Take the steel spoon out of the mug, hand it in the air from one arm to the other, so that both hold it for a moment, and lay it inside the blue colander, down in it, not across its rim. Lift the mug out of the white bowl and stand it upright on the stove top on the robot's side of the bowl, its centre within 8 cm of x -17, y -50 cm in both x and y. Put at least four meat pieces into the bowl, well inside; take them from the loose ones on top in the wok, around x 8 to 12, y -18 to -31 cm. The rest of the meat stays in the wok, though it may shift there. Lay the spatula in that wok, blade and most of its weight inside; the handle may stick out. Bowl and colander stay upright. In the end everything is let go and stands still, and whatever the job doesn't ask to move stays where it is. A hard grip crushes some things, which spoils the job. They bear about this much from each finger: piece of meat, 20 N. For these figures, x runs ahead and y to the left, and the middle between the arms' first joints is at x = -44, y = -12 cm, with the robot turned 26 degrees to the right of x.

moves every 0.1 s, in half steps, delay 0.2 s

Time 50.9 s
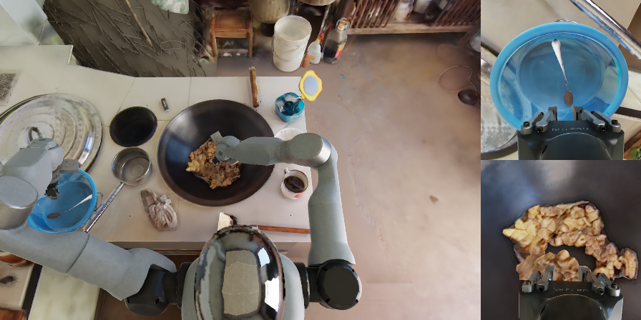C565 R470808392481594528583500556039e554687340 L320757333459590488527500404026e383630282

R498512502
R497512503
R497512503
R495514503
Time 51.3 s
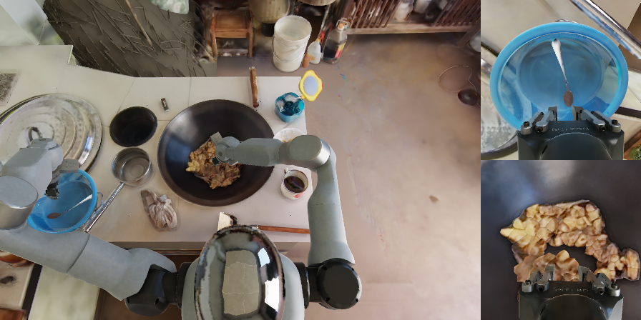C565 R470811393481594528583500556039e554690340 L320757333459590488527500404026e383630282

R495512503
R496512501
R497512503
R497514503
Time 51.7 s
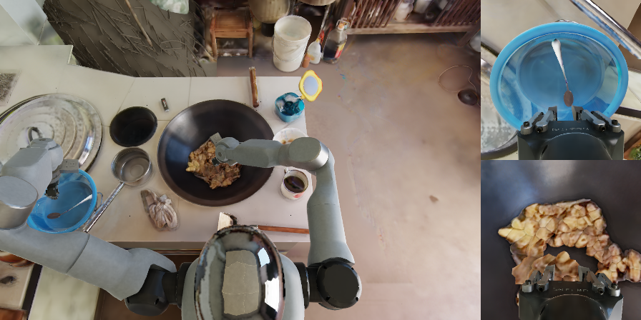C565 R469813393481594528583500556039e554694340 L320757333459590488527500404026e383630282

R498510502
R498506500500500500495
R498500500502500500495
R498500500500500500490
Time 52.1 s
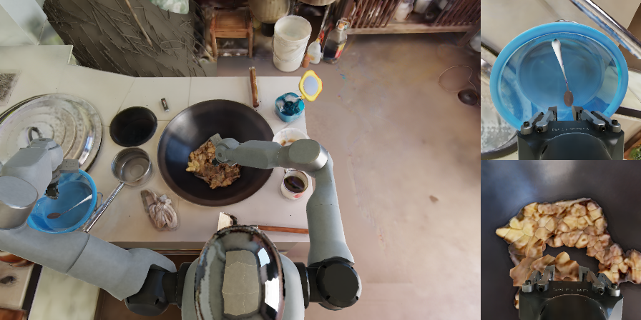C565 R469816394481594528583500556038e554697340 L320757333459590488527500404026e383630282

R498500498500500500490
R498500500500500500490
R498500500500500500495
R498500498500500500495
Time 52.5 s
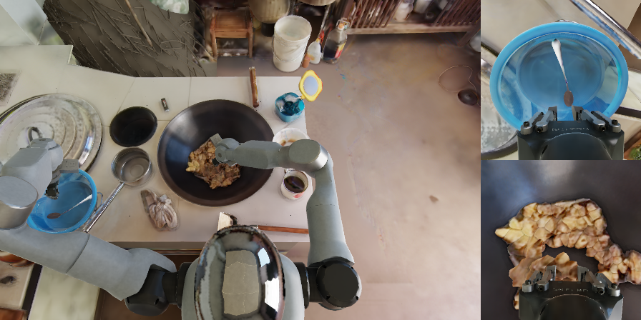C565 R469815394481594529583500556035e554697340 L320757333459590488527500404026e383630282

R498500500500500500495
R498500500500500500505
hold
hold
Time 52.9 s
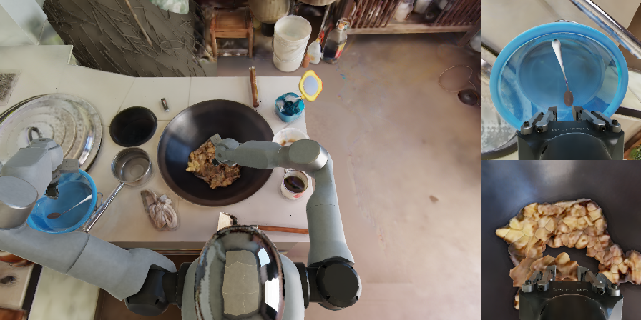C565 R469815394481594529583500556035e554697340 L320757333459590488527500404026e383630282

hold
R508474494
R513450487
R536444496
R554456506500496500500e543438499
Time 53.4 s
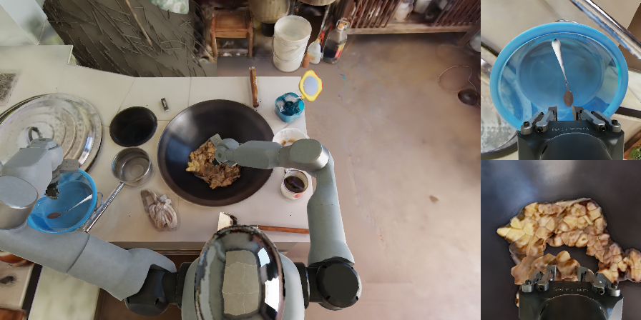C565 R470813393482594529583500555035e556695340 L320757333459590488527500404026e383630282

R567462513e544436496
R542474512
R545482510
R555482510500496502500
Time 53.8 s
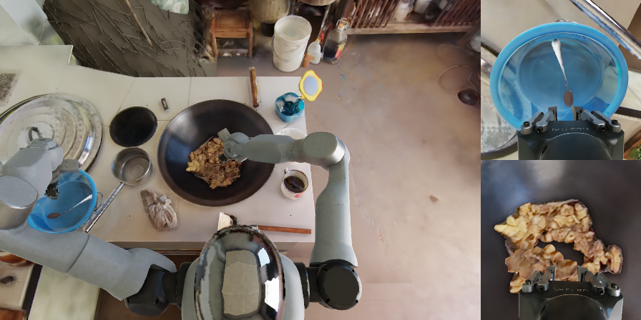C565 R479804394481594528583500556035e564685340 L320757333459590488527500404026e383630282

R575474523
R552482516e522460493
R545478510500498500500e516456491
R557470511
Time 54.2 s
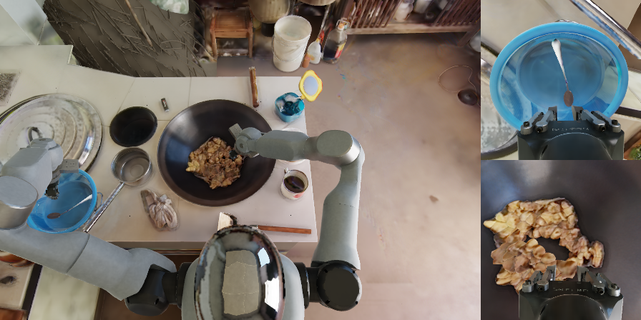C565 R490801397480594528582500557035e572680338 L320757333459590488527500404026e383630282

R572464518500498498500
R549476511
R559464511500498500500e527450481
R584448511500496500500e537430471
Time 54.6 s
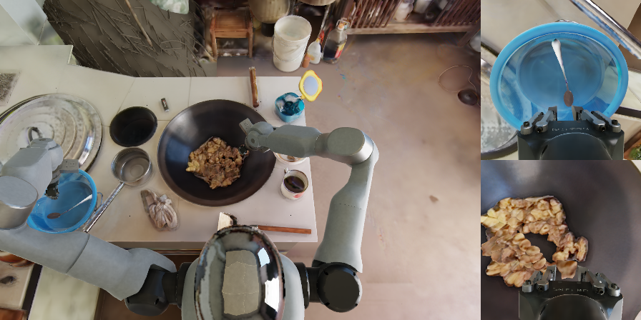C565 R501795399480594528581500559035e578672335 L320757333459590488527500404026e383630282

R609430526502496498500
R606432520
R603436517500498500500e534430458
R601436516502496500500e519426459
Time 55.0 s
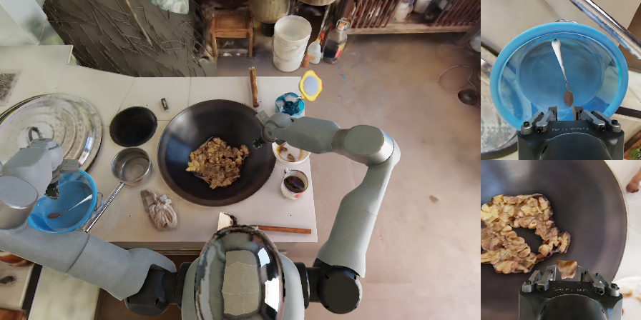C565 R517785402479594527579500562035e585662330 L320757333459590488527500404026e383630282

R596458519
R587484515
R572498510498498500500e498478489
R567512513e486482499
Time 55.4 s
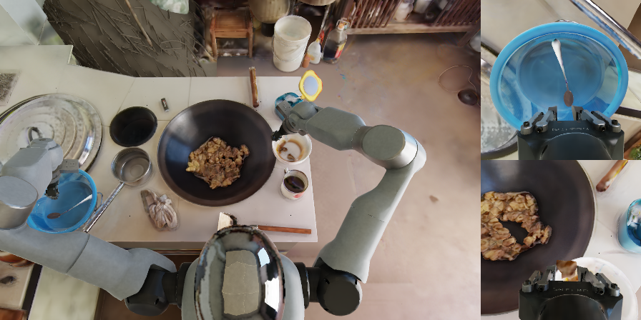C565 R535775405478594527577500564035e591651323 L320757333459590488527500404026e383630282

R570526516
R559532509500500498500
R540550503
R526564504e483526523
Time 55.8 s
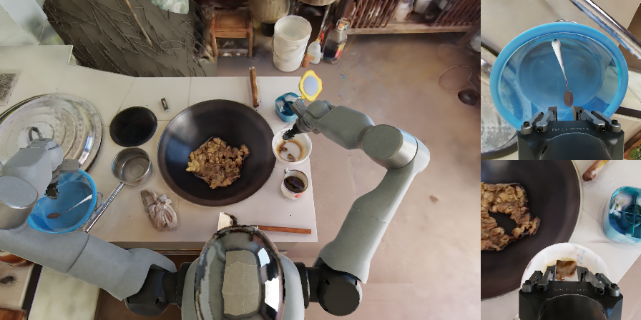C565 R546777407477594526576500565035e591650322 L320757333459590488527500404026e383630282

R521564499e476524523
R515560497
R504562499
R503542497498498500514
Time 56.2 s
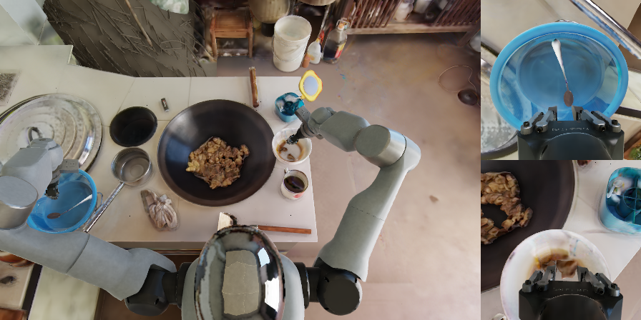C565 R553790408477594526576500565035e590656326 L320757333459590488527500404026e383630282

R502516498500498500512
R503498505502500498509
hold
hold
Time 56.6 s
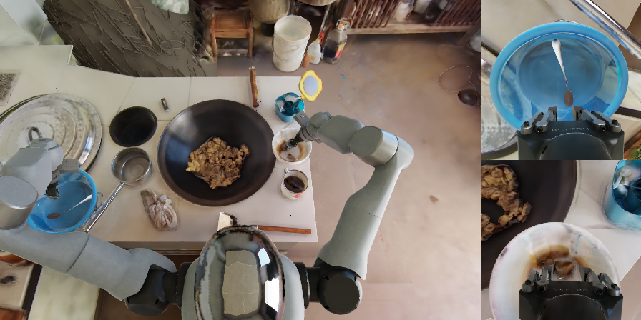C565 R553796407477594526576500565045e589661328 L320757333459590488527500404026e383630282

hold
hold
R500472498
R500444498
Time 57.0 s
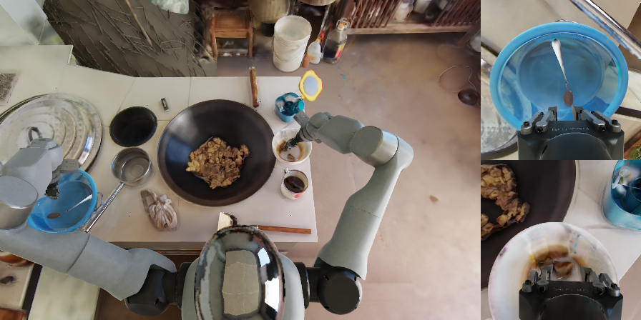C565 R553796408478594526576500565046e589660328 L320757333459590488527500404026e383630282

R487412493
R478396481
R455402461500500502507e484414460
R438416449502500502507e472416459
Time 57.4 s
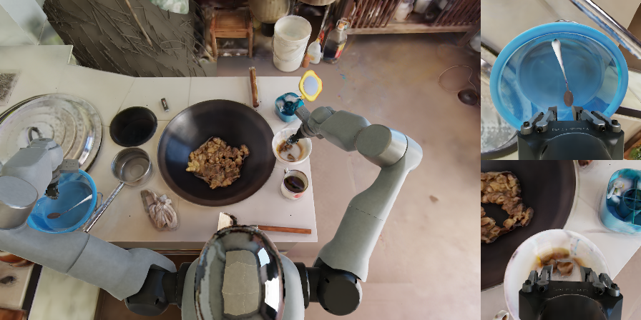C565 R552787407478594526576500565046e589653325 L320757333459590488527500404026e383630282

R444440447500498498508
R457454455500498498505
R477476476
R490490492e489488495
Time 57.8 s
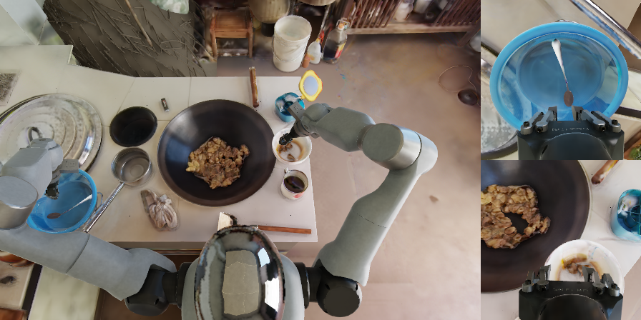C565 R542769398478594526576500565054e586638317 L320757333459590488527500404026e383630282

Re492496500
hold
hold
hold
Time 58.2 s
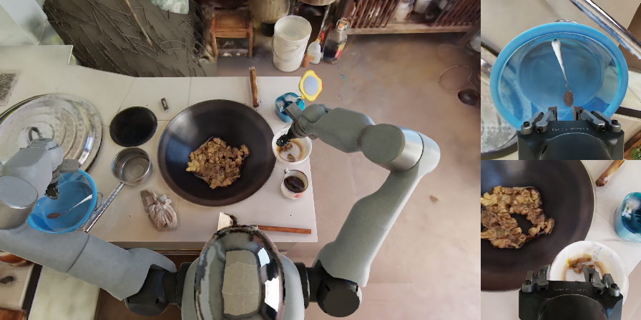C565 R540766395478594527576500565056e585634315 L320757333459590488527500404026e383630282

R495502503500496500500e497504505
R480510508500490500500e491512514
R458520515502480498500e484524527
R433530518502470498500e475536539
R412538517502462500500e467548548
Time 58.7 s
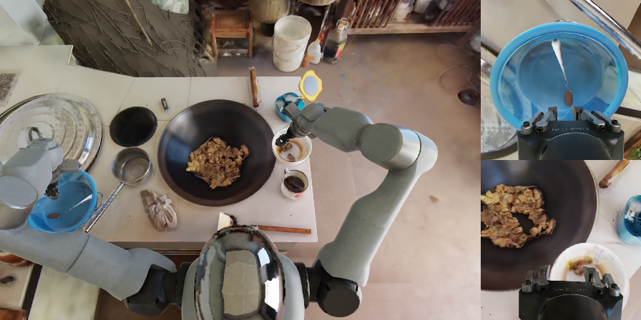C565 R537767396477594526572499569056e583636317 L320757333459590488527500404026e383630282

R398548516502456500500e462560553
R387556510502452500500e457570556
R377564499502450500500e453580555
R374568488500450500500e452588551
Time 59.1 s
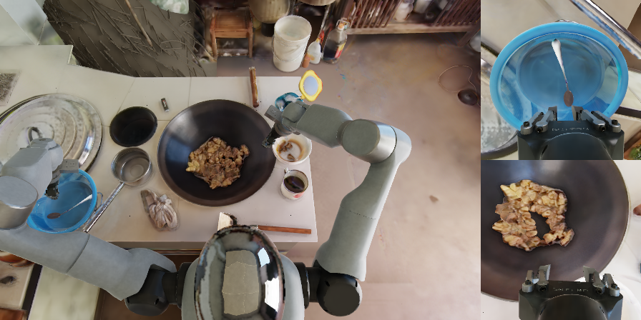C565 R523774399472594521553497585056e578644325 L320757333459590488527500404026e383630282

R374572478498450502500e449594546
R381570471497452503500e449596538
R393570466497458503500e450594530
R404566464495462503500e454592522
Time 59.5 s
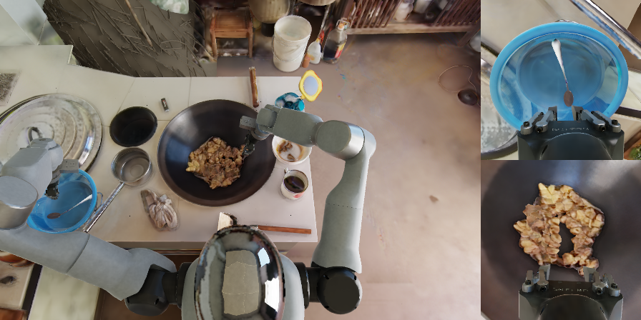C565 R499787396468594509517496598056e568661335 L320757333459590488527500404026e383630282

R416562463496468501500e456586515
R432554466498474502500e463576510
R445544469498478502500e470562504
R462532477496486501500e477546501
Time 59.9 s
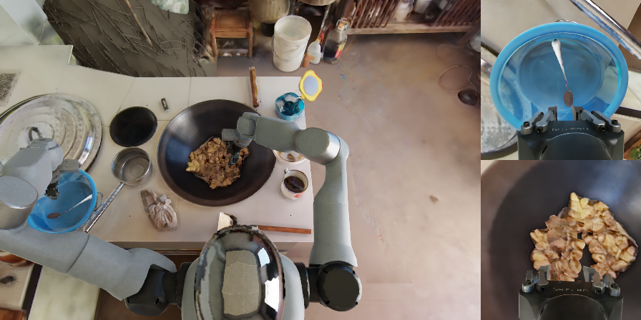C565 R480801389467594498488498599056e559679340 L320757333459590488527500404026e383630282

R476518487498492502500e485528501
R491508496e494512501
R496502499
hold
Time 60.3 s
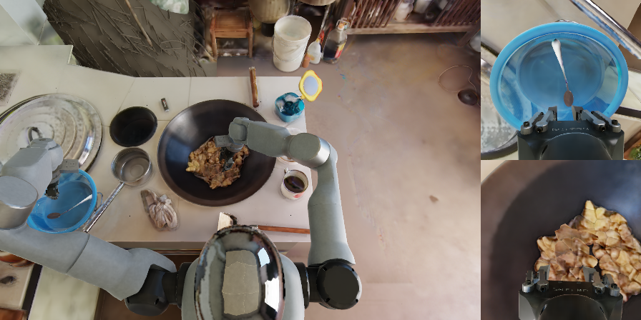C565 R472808384467594492476500597056e554688340 L320757333459590488527500404026e383630282

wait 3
R497506497
R495510497
R495512497
R494512499
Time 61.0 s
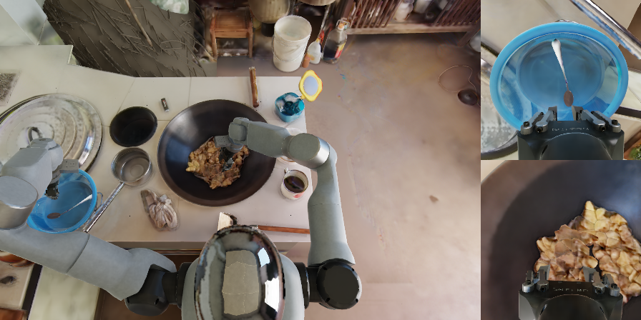C565 R472809384467594492476500597056e554689340 L320757333459590488527500404026e383630282

R494512499
R494512499
R494512499
R494512499
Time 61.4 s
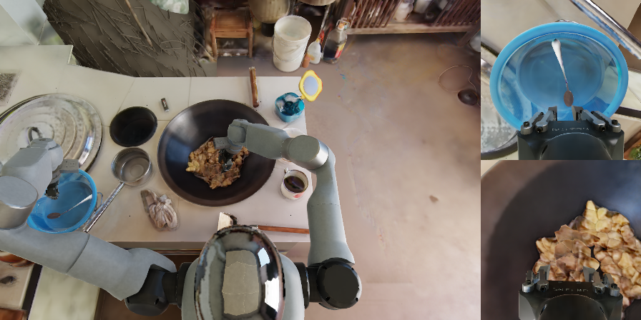C565 R471811383467594492476500597056e554692340 L320757333459590488527500404026e383630282

R495510497
R495510497
R494512499
R494512499
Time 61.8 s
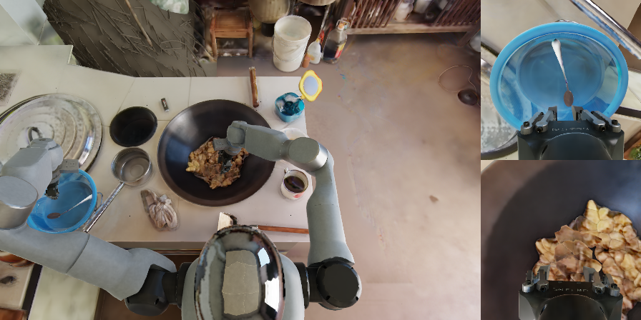C565 R470813383467594492476500597056e554696340 L320757333459590488527500404026e383630282

R495510497
R496506499500502500495
R498502500500502500495
R500500502500500500490
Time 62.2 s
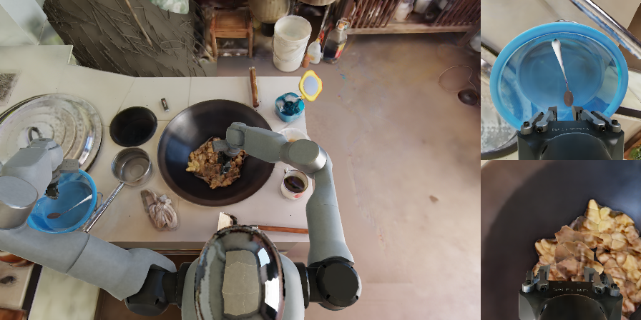C565 R469815382467594492476500597056e554699340 L320757333459590488527500404026e383630282

R500500502500500500490
R500500502500500500490
R500500500500500500490
R500500500500500500490
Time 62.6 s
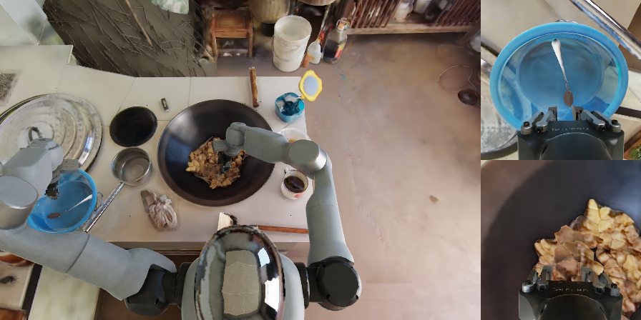C565 R469816383467594492476500597045e554700340 L320757333459590488527500404026e383630282

R500500500500500500490
R500500500500500500495
R500500500500500500495
R500500500500500500495
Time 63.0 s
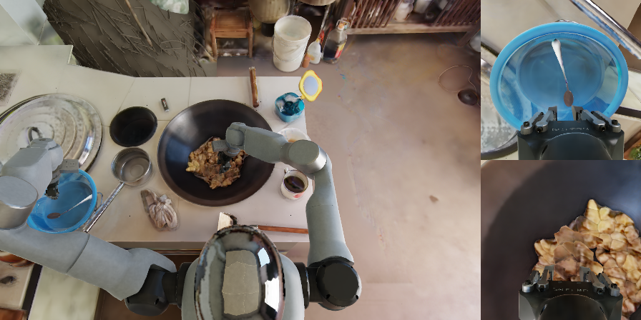C565 R469816383467594492476500597042e554700340 L320757333459590488527500404026e383630282

R500500500500500500505
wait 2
R510476502
R520452504
R539446511500508500500
R554454514500516500500
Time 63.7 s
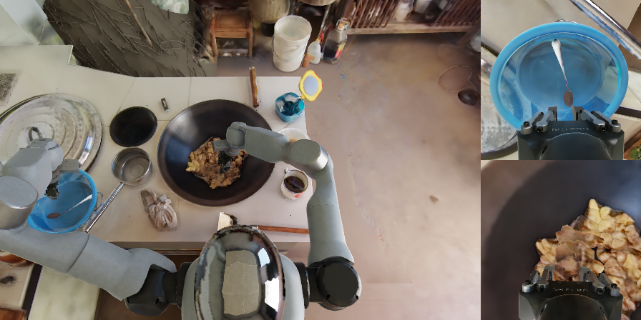C565 R470813382467594492476500597042e556698340 L320757333459590488527500404026e383630282

R562464514502518500500
R563470512502518500500
R565476511500520500500
R569478511500522500500e556462488
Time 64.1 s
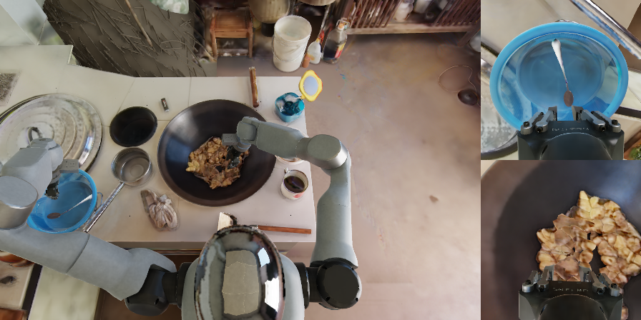C565 R481805385466594495487500599042e567691339 L320757333459590488527500404026e383630282

R543484510502514500500e528464492
R547484510502512498500
R557478509500518500500
R574474517500524498500
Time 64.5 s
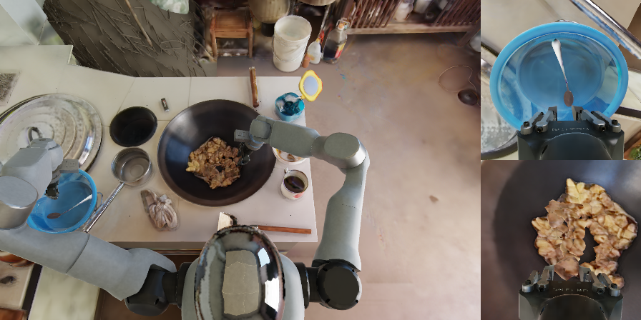C565 R492802387466594499499500600042e577686337 L320757333459590488527500404026e383630282

R542480512502514498500e523462489
R535476508502514500500e517454489
R555470510502518498500
R572464516502522498500
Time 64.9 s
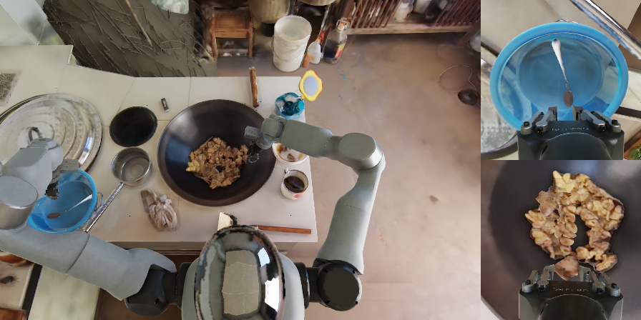C565 R502798388466594503512501599042e585681334 L320757333459590488527500404026e383630282

R545476510500514500500
R553464510500520500500e523450479
R577448513500530500500e536434467
R603434525505534497500
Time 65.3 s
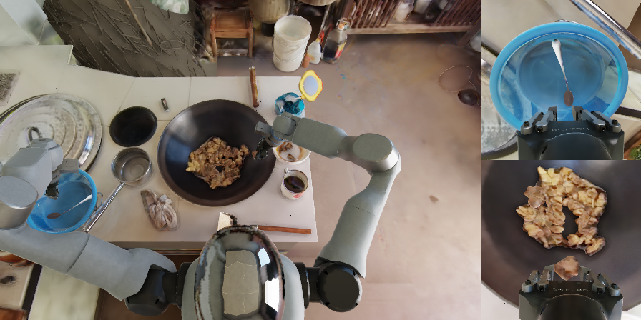C565 R513792390466594508526501596042e594674329 L320757333459590488527500404026e383630282

R600436520502534498500
R581448514500530500500e532448460
R570458516502526498500e513444468
R571462514503522497500
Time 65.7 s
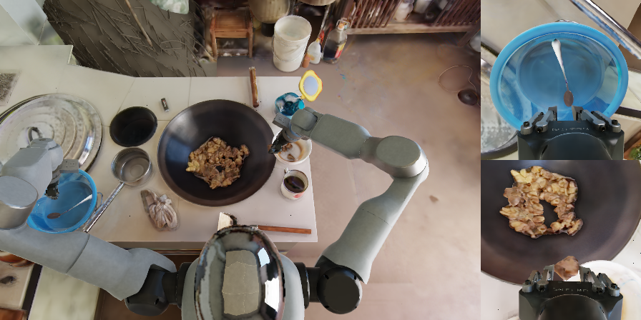C565 R531780393469594516549501587042e603665321 L320757333459590488527500404026e383630282

R543478508500512498500
R545494510500514498500e498472489
R561504512500522500500e497470487
R571504514503522497500
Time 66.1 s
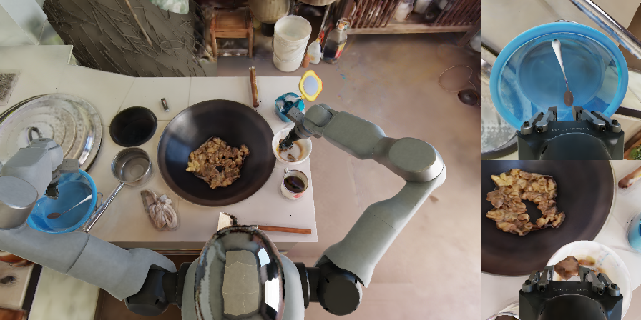C565 R541775395472594520560501580042e606658316 L320757333459590488527500404026e383630282

R565520512500518498500
R559534509500518500500e495496503
R552536507500516498500e484488509
R540546505501510496500
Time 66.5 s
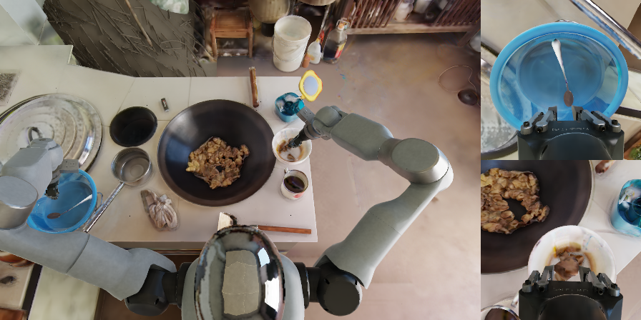C565 R553777398475594524571501571042e607655315 L320757333459590488527500404026e383630282

R523556509502506498500
R520560500e480518524
R513558499e473516527
R507556504
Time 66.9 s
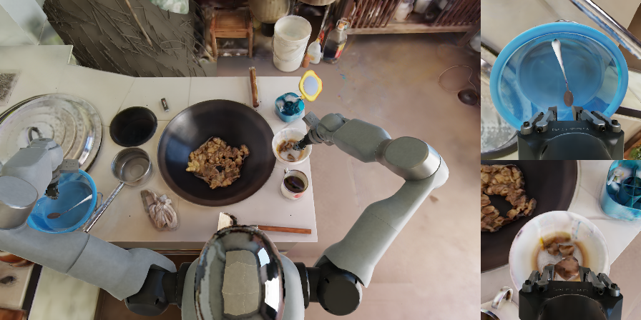C565 R559787399477594526575500566042e605657317 L320757333459590488527500404026e383630282

R506540499498502498514
R506514499498502498512
R505498505500502500508
R503498505
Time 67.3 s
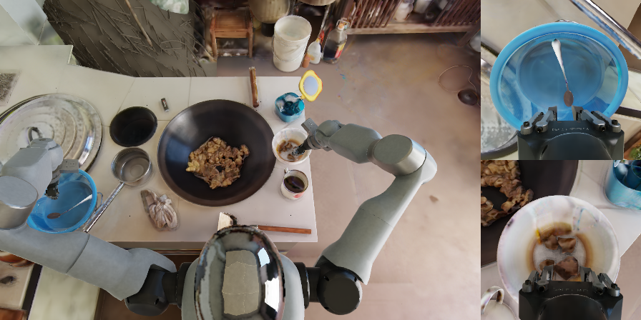C565 R560796398478594525576500566048e602661321 L320757333459590488527500404026e383630282

R503498503
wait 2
R502478502
R502458502
R491428502
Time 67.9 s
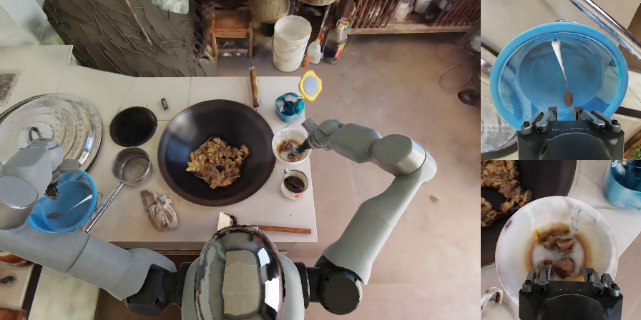C565 R560796399478594525576500565053e601660321 L320757333459590488527500404026e383630282

R484414497e485432476
R459416493e469428483
R441426489
R428438484500498498495
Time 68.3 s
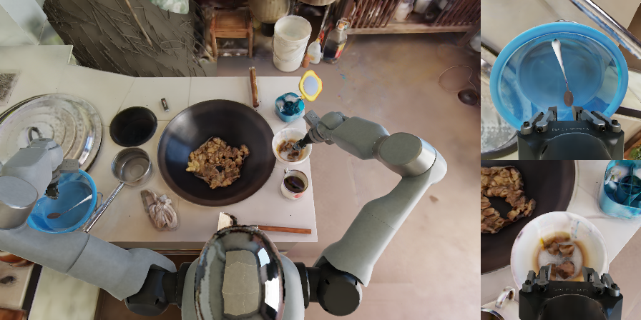C565 R559784399477594525577501564053e601653317 L320757333459590488527500404026e383630282

R423442487502498498495e448444494
R433454487502496500494e443446498
R455464490
R483484494
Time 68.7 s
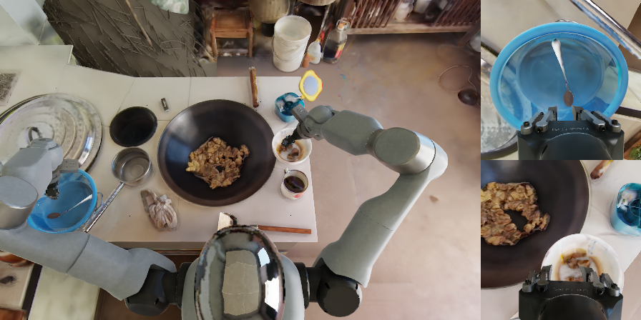C565 R545770396477594526577501564049e594641316 L320757333459590488527500404026e383630282

R494494499e486490499
Re489494502
hold
hold
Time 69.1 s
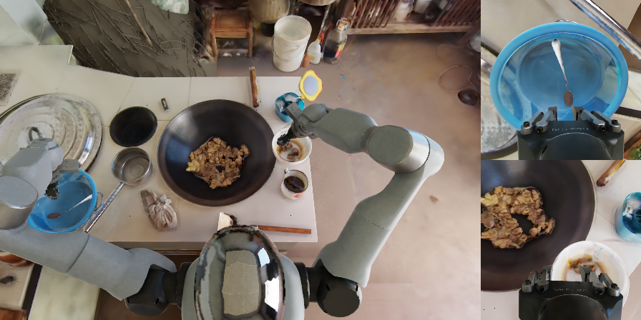C565 R539766395477594526576500565046e588636315 L320757333459590488527500404026e383630282

hold
R493504476500494500500
R486510452502488502500
R482514433501484504500
R486516427501484504500e504482480
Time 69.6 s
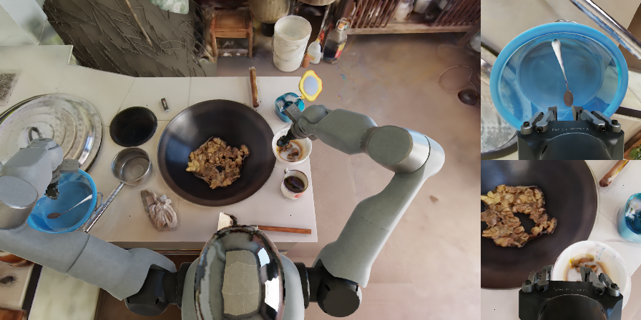C565 R539766394477594526575500567046e588635315 L320757333459590488527500404026e383630282

R483516429501484504500e500482484
R484518427500482502500
R481520428502482502500
R482518433501486504500
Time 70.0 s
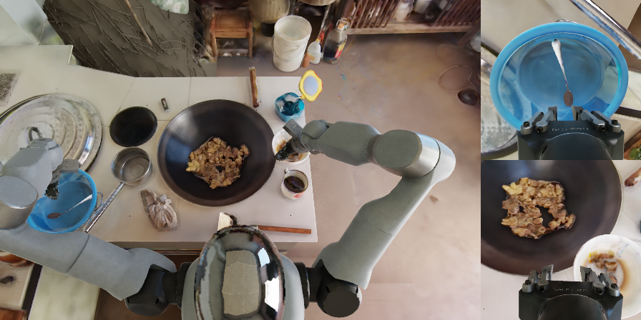C565 R534769379470592524565501576046e590632310 L320757333459590488527500404026e383630282

R483518431499486504500
R485518431501484504500
R485518437501484504500
R485520437502486502500
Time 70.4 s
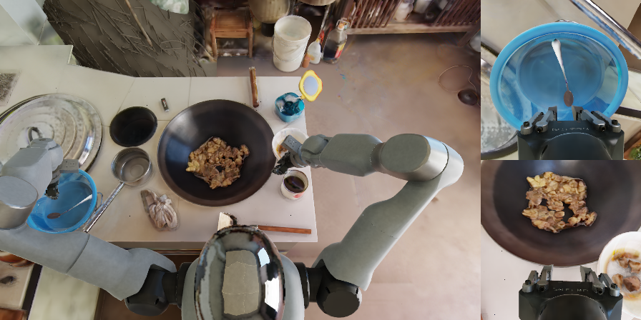C565 R530773365465591521555502583046e593632308 L320757333459590488527500404026e383630282

R482520434502484502500
R483520437499486504500
R485520439501486504500
R484524433501484504500
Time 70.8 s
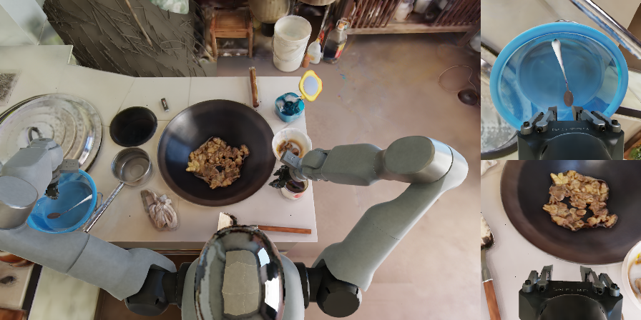C565 R527776353461590518545502589046e595633307 L320757333459590488527500404026e383630282

R487522440499488504500
R486522442499488504500
R484522435501484504500
R487522440500486502500
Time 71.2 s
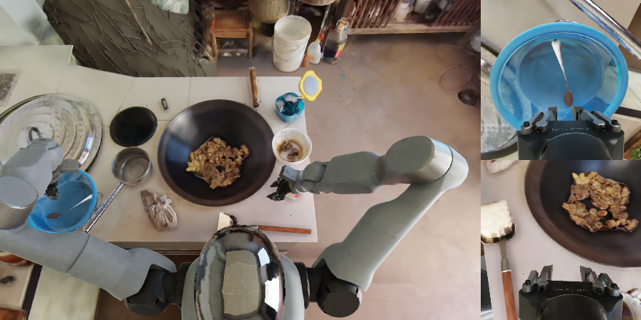C565 R524780341456589515535501594046e596635308 L320757333459590488527500404026e383630282

R487522440500488502500
R483522437501484504500e507524516
R485520439499486504500e507524514
R487518448499490504500
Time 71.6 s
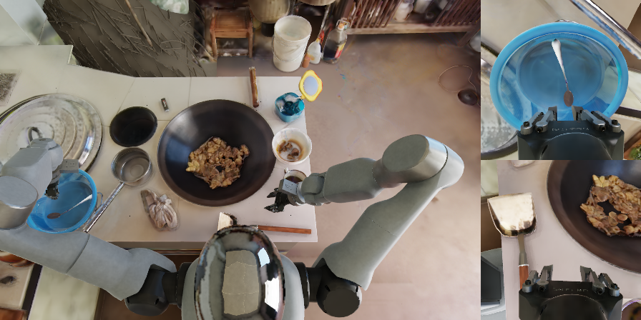C565 R521783332453587513527500596046e596637310 L320757333459590488527500404026e383630282

R487518450502488502500
R489518450500490502500
R491514459500492502500
R495508476
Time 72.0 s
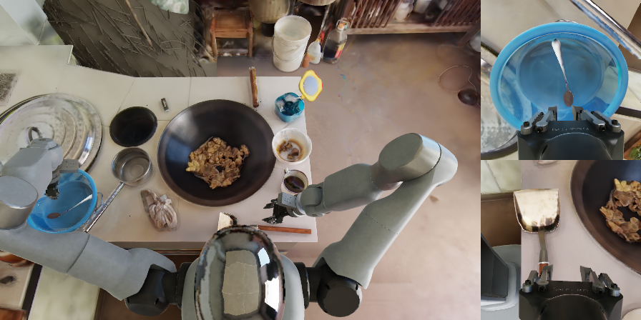C565 R518787320450586508516500599046e597641313 L320757333459590488527500404026e383630282

R496508481500496502500
R496508481500494502500
R496508481
R495506485
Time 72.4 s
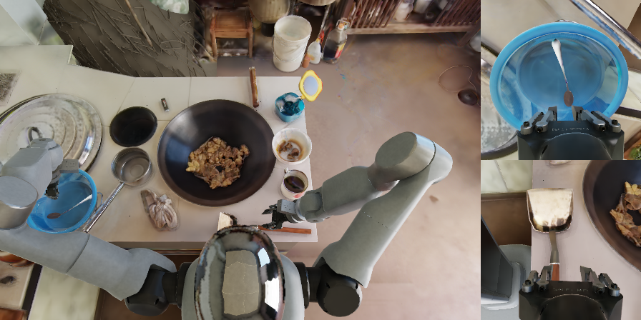C565 R516789314448585506511500599046e597644315 L320757333459590488527500404026e383630282

R495506485500496500500
R495504485
R496504489500496500500
R495504487
